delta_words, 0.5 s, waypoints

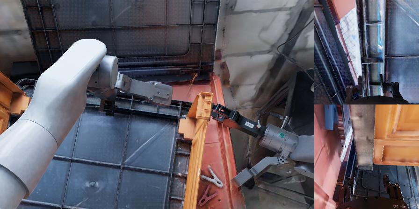R 133 833 408, -89 -2 46, -9 -97 -21, 57. L -105 822 434, 5 96 28, -14 29 -95, 35. Camera 914, 0 89 45, 100 0 0

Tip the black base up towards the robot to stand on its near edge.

R right 0 tipaway 0 open 1 L right 1 up 5 away 4 tipaway 1 close 35
